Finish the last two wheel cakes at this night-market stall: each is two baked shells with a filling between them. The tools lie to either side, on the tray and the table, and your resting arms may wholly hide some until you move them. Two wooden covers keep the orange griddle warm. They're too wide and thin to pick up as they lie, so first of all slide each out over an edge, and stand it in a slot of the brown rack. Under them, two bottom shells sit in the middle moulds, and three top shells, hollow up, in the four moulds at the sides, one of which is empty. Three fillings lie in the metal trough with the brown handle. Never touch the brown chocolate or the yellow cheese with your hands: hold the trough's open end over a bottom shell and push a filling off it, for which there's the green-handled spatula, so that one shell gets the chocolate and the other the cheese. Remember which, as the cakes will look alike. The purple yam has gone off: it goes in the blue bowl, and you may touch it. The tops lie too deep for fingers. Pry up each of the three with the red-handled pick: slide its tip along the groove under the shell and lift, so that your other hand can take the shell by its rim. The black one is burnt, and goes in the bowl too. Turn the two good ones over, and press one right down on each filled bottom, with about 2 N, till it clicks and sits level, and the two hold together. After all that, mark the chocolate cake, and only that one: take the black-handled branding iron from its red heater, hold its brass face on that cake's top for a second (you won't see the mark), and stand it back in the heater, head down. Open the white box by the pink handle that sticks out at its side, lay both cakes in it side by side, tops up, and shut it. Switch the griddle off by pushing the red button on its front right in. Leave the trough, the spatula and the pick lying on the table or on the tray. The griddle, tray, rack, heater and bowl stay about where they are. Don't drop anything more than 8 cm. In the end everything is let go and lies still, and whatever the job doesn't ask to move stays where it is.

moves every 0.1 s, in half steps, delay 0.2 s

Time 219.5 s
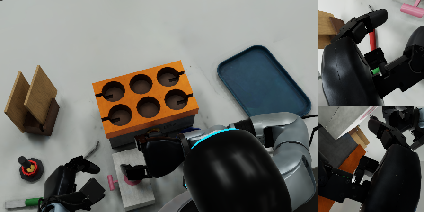C565 R488726322442569544427481434089e565696329 L463723306568571518525501403047e473706241

R493494523 L500500500500500500505
R492494525 L500500500500500500505
R493494521 L500500500500500500505
R495492522 L500500500500500500505
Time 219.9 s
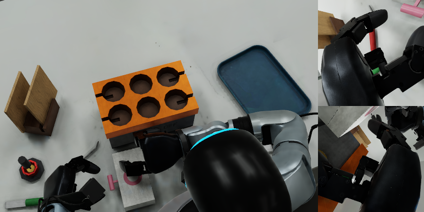C565 R487726324442569543428481433089e564696329 L463723306568571518525501403047e473706241

R495490522505504504500 L500500500500500500505
R495490522505506504500 L500500500500500500505
R497490523506506502500 L500500500500500500505
R497490523504506502500 L500500500500500500505
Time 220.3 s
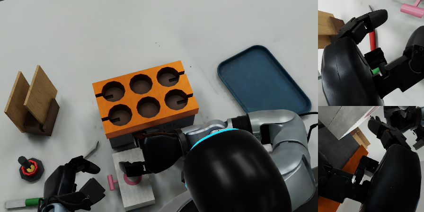C565 R487726324441570541429480432090e564696330 L463723306568571518525501403047e473706241

R495490522504506502500 L500500500500500500505
R495490522504506502500 L500500500500500500505
R496490520505506504500 L500500500500500500505
R496488520505506504500 L500500500500500500505
